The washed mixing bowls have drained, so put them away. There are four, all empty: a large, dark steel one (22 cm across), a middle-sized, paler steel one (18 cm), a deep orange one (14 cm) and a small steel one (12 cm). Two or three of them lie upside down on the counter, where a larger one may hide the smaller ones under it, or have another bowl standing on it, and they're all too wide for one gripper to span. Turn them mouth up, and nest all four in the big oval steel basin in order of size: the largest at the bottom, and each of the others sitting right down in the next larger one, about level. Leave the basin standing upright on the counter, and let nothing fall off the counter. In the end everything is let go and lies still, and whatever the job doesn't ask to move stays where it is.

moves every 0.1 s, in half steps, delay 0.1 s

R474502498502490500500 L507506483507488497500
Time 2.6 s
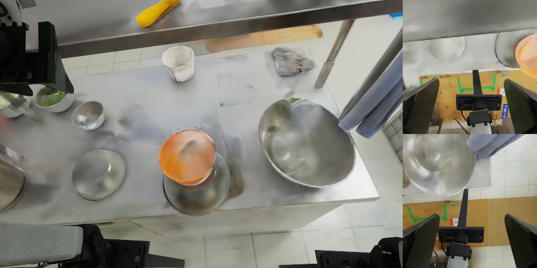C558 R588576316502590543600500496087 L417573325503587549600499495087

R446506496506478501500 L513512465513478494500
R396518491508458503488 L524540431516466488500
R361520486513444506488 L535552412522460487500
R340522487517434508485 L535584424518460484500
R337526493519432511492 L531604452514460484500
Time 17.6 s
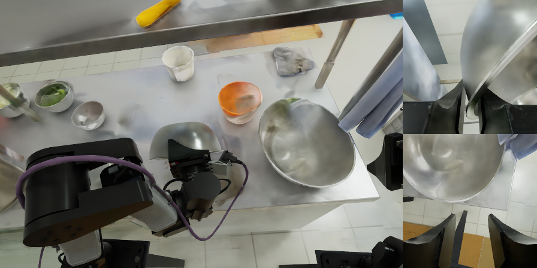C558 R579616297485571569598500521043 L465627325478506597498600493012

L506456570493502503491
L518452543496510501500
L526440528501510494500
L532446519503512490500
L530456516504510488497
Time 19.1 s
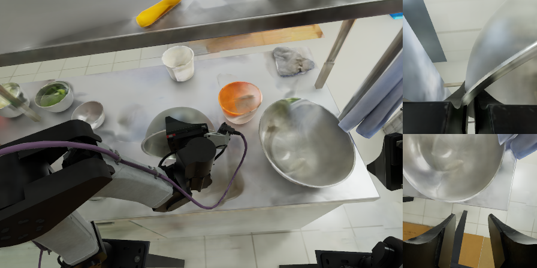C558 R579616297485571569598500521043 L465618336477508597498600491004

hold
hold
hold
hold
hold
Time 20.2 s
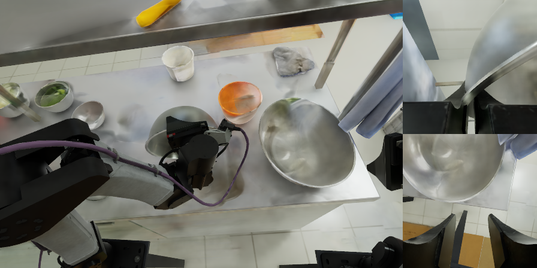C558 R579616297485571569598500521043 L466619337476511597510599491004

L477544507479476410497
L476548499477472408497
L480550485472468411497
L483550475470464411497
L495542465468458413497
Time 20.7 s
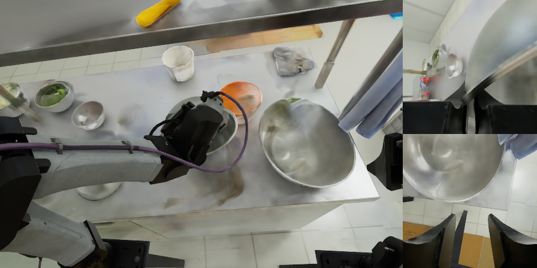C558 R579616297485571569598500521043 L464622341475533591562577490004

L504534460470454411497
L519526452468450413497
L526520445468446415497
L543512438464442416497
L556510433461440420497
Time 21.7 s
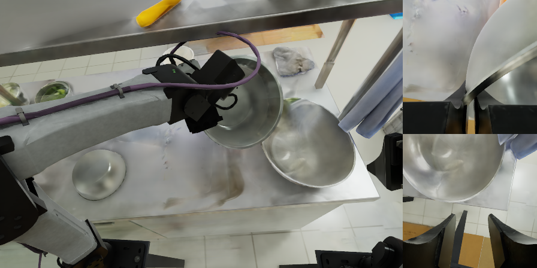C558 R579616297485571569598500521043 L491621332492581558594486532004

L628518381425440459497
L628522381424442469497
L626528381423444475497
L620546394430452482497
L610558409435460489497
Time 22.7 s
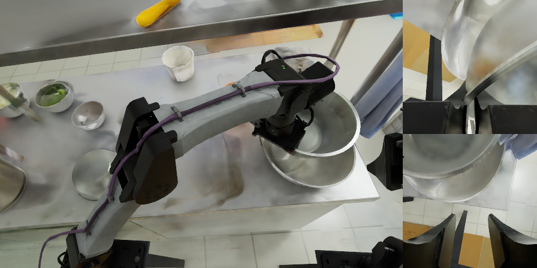C558 R579616297485571569598500521043 L541635314514599510564484575004

L499522478489496507497
L497512477489496505497
L497512477489498505497
L495516475489498507497
L493516477489498507497
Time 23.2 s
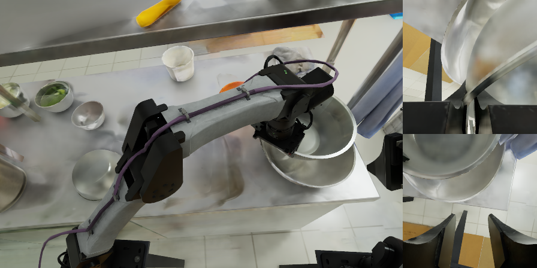C558 R579616297485571569598500521043 L542637314513599509564485576004

L493516479491498507497
L491516480491498507497
L488512486493498507497
L487508492495500507497
L489504494497500506497
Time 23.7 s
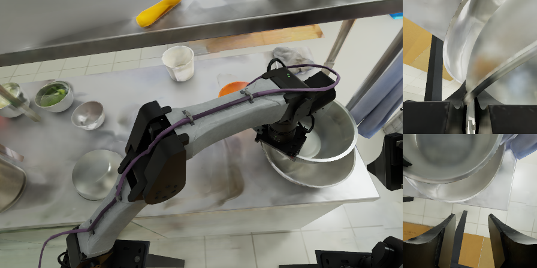C558 R579616297485571569598500521043 L543639312512599506563488577004

L492502499
L496498499
hold
hold
hold
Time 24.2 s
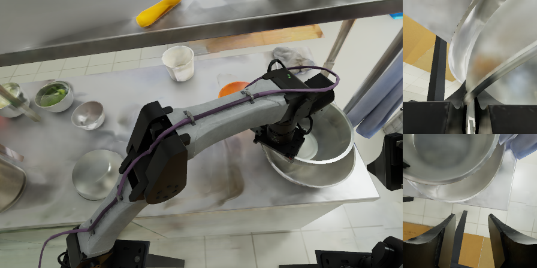C558 R579616297485571569598500521043 L541639311510599505563490577004

hold
L504510503
L507522505
L508544503
L508564503498500500497
L508574503496500501497
L510578503
L515572506
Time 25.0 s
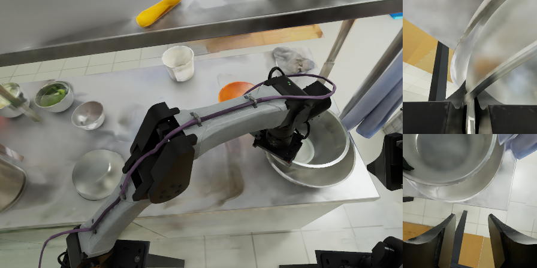C558 R579616297485571569598500521043 L541646311507600503563493577004

L521564509
L527560512503500494497
L529558512503500492497
L527546510503500492497
L525532508503500490497
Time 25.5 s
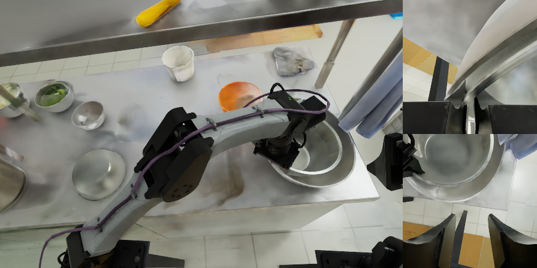C558 R579616297485571569598500521043 L542658311506600501563495577004

L520518505503500492497
L516514502501500494497
L512514502
L512514502
L514514504501500496514
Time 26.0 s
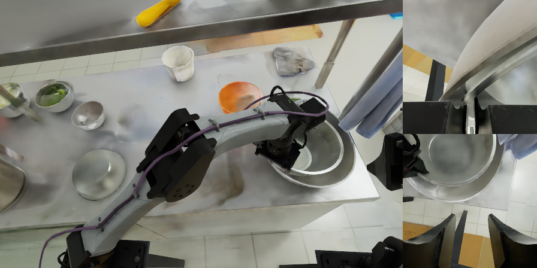C558 R579616297485571569598500521043 L544659312508600502563494577004

L515512508503500496506
L511512506501500496510
L506510503
L500508500
L498508498
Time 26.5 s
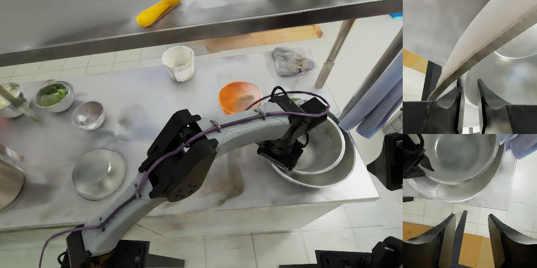C558 R579616297485571569598500521043 L546660313510599503563491577015

L496508499
L496508499
L491498495497500504500
L485488490497500508500
L478462485497500508500
L473436480494500511500
L466406483496502512500
L469374490499502508500
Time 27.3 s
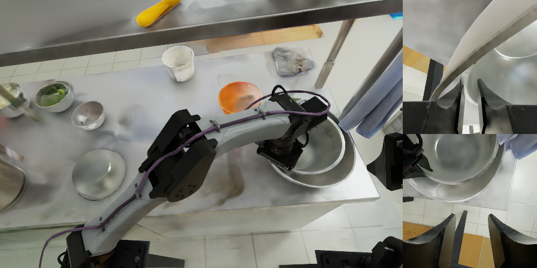C558 R579616297485571569598500521043 L545658312509600502563493577015

L441380504503506508507
L413390516505508511507
L367418525506510515512
L335448541509510521508
L313480548511508524512
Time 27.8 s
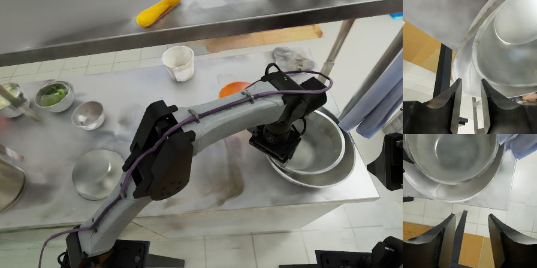C558 R579616297485571569598500521043 L535644312505600501566496575027

L325496554515510520508
L330504546516510518512
L334506545518512517507
L334504545518512515511
L332504547518512515507
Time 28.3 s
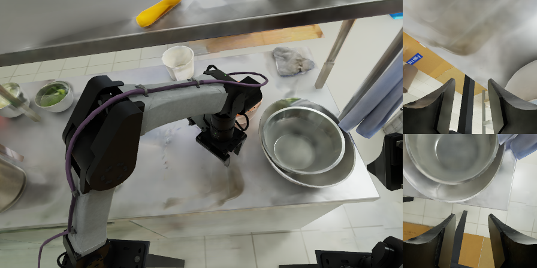C558 R579616297485571569598500521043 L500648318490599500566507575045

L330502546518510513511
L326502546516510514507
L322498541516510514511
L323496539516510514508
L320494533516510514511
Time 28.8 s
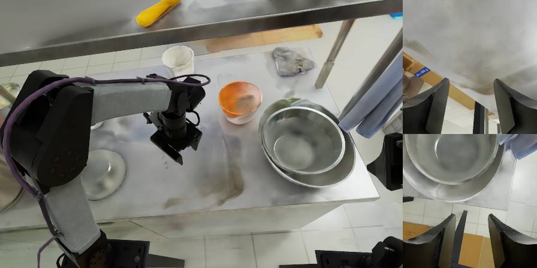C558 R579616297485571569598500521043 L467653325483599502564509577062

L320492531514508514507
L319490525514508516511
L317488520512508516508
L318484512510508518511
L319482510510506518507
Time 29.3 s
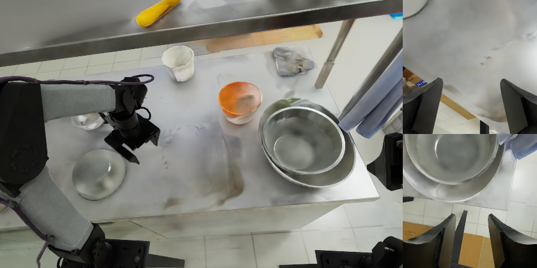C558 R579616297485571569598500521043 L432655330480598505559508580079

L319480506510504518507
L320478503508504517500
L322478501506502515500
L324478503506502513500
L329488512507500507500
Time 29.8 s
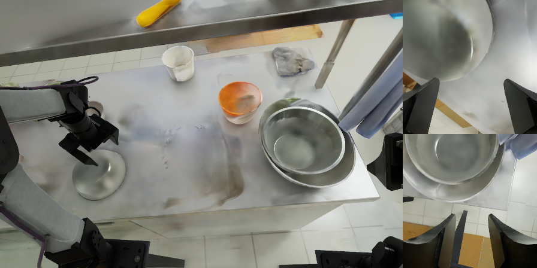C558 R579616297485571569598500521043 L398654330476597506553508585087

L332506514506498501500
L347534510503496492500
L357552512504494484500
L394554509504494486500
L426550508502496488500
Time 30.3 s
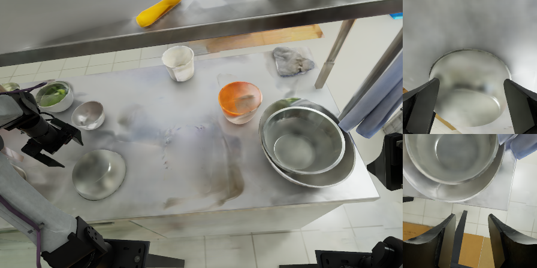C558 R579616297485571569598500521043 L365660333478597507543503590087

L467526503501500492500
L485506506
L496494499
L498492498
L498492498
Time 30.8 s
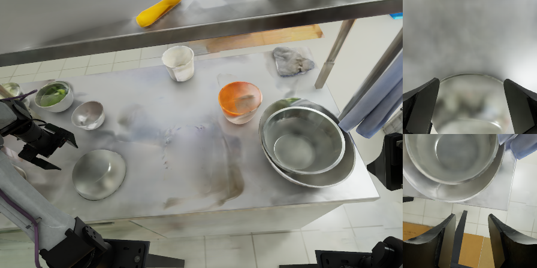C558 R579616297485571569598500521043 L358665334482598507540501592087

L499492496
L498492498
L498494498
L498494498
L498494498
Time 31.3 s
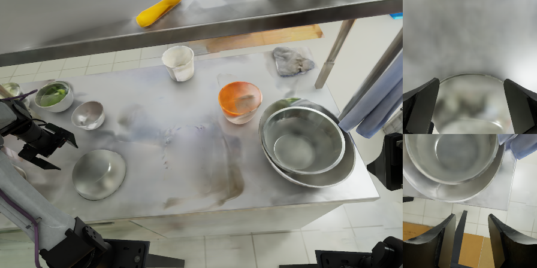C558 R579616297485571569598500521043 L358665334482598507542501591087

L500494498
L501494496
L501494496
L501494496
L500494498
L498496498
L498496500
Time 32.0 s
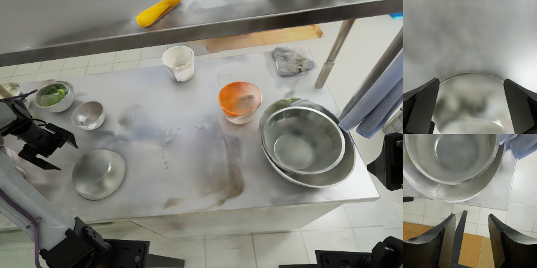C558 R579616297485571569598500521043 L358665334483598507542501591087

L498494500
L498496500
L499506506504500503500
L503518510507500505500
L515538508507500505500
L528556504505500505500
L540552500505500505500
L547542499505498505500
L563528499506496503500
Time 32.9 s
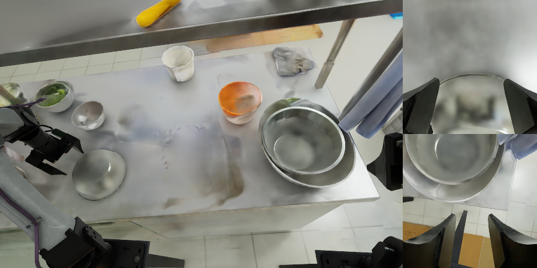C558 R579616297485571569598500521043 L363671331484598506542502591087

L569512500507494505500
L581502499509494507500
L596502492507494505500
L605506487505492505500
L603508486505490505500
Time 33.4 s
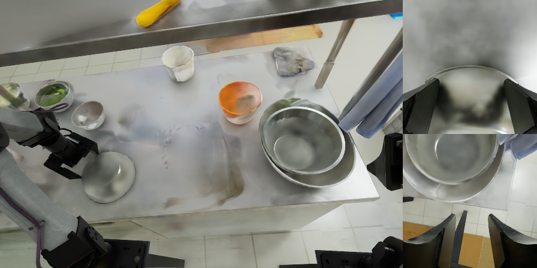C558 R579616297485571569598500521043 L380673327485599507543500590087

L601508486505490507500
L599508484503488507500
L600508482503488507500
L600508480503486507500
L600508476503486507500
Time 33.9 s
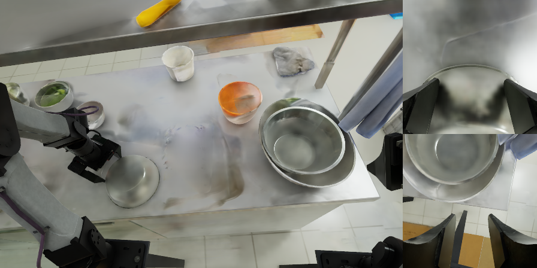C558 R579616297485571569598500521043 L402672323485599507544500590087

L601508474503486507500
L599508474503486507500
L597510473503486507500
L597510471501484504500
L596510467501484504500
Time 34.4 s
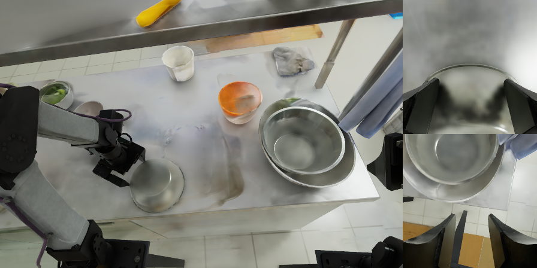C558 R579616297485571569598500521043 L424672319484598508544500590087

L594510461499484506500
L593510455497484506500
L590510452495486507500
L585508454493486507500
L575508458495488507500
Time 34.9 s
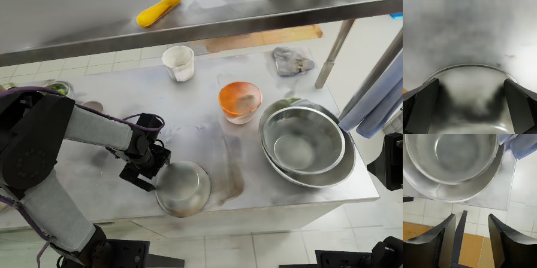C558 R579616297485571569598500521043 L446672315484598510544498590087

L566510465495490507500
L550516465495492507500
L537520465493492509500
L519520464492496511500
L509520467490498511500
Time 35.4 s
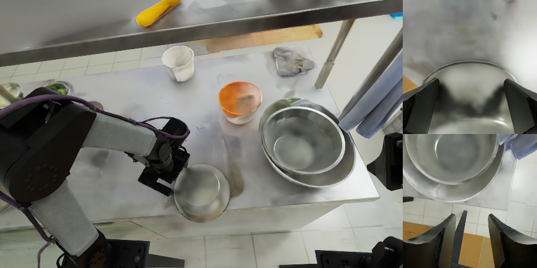C558 R579616297485571569598500521043 L461671312485598511544497590087

L479506477490502513500
L453494487490504515500
L442474510501516520500
L437454531511528524500
L471442548530548533500
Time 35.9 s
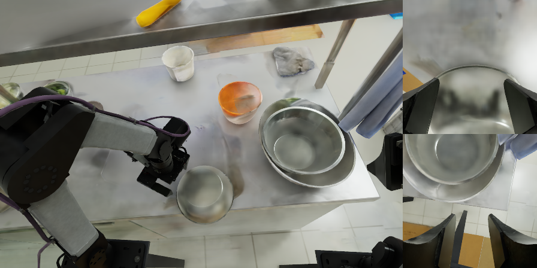C558 R579616297485571569598500521043 L458669311483598510546499589087

L500444557541564540500
L529448553548574549500
L549450551553580552500
L565444556560578549500
L577436557564576548500
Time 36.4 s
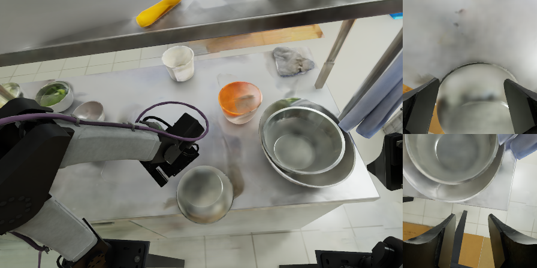C558 R579616297485571569598500521043 L463659318475588540580495560087

L588432549566574548500
L597430540568572548500
L602438523568568550500
L604446507567566552500
L599464484567562556500
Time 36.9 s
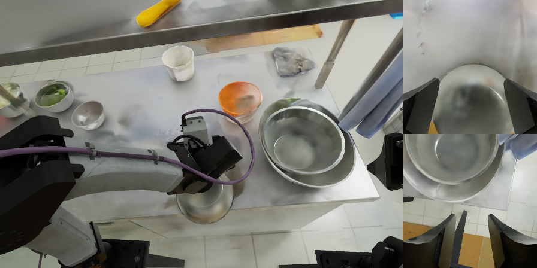C558 R579616297485571569598500521043 L481649319487563576599509510087

L596474465564558558500
L581488441564554562500
L565498424562550563500
L544514407561548567500
L527522399559544567500
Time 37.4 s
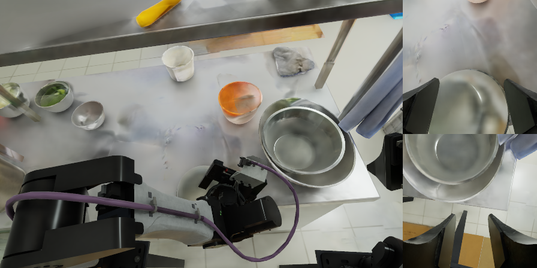C558 R579616297485571569598500521043 L502648306511535593584546473087

L507530394557542569500
L493534392555540568500
L474540397555538568500
L460546401557536569500
L441552415557534569500
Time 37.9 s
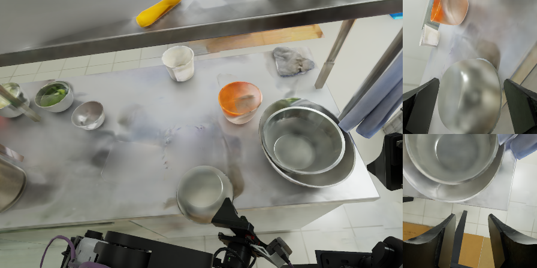C558 R579616297485571569598500521043 L506658283536517592539587468087

L432552426555534566500
L432542452545526551500
L439532471535518535500
L455512492522504515500
L467500503514498502500
